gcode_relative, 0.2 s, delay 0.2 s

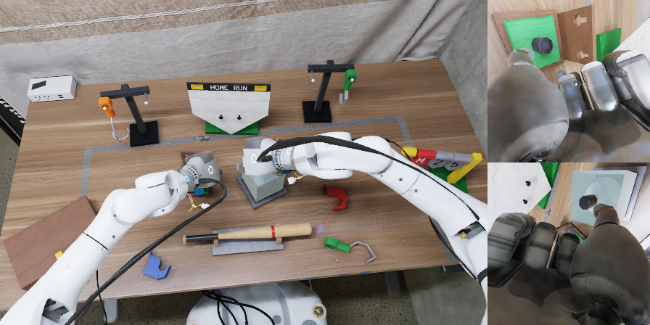R 553 -33 181, 50 -23 -83, -42 -91 0, 42, tips -52 -135 240, -49 -187 241, -21 -138 141, 0 -139 138, 20 -145 131. L 594 135 67, 48 34 -80, 58 -82 0, 48, tips -55 133 237, -55 192 237, -21 140 139, 0 142 135, 20 148 127. Camera 115 69 1030, 47 -6 -88, -13 -99 0

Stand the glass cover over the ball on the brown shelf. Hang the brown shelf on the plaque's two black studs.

T1 G91 G1 X9.2 Y-5.5 Z-16.5 A0.1 B-0.2 C-0.4 S41.0
T2 G91 G1 X8.6 Y8.2 Z-16.9 A-0.1 B-0.1 C-0.1 S45.9
